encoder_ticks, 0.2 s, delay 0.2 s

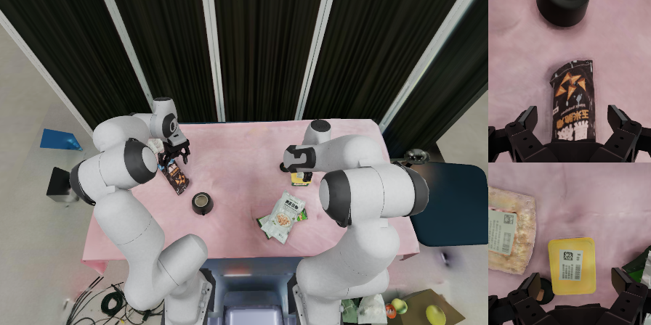R joints 3 7 0 -142 -1 149 49, 476 -223 100, 1 0 -100, -100 0 -1, 85. L joints 42 30 -33 -112 19 112 90, 496 359 85, -40 -3 -92, -63 74 25, 85. Camera -148 16 1190, 52 2 -85, 3 -100 -1
2078,2122,2054,428,2042,3745,2602,85,2526,2390,1668,773,2268,3325,3071,85

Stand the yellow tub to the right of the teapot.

2078,2122,2054,428,2041,3745,2604,85,2534,2410,1679,797,2285,3303,3101,85
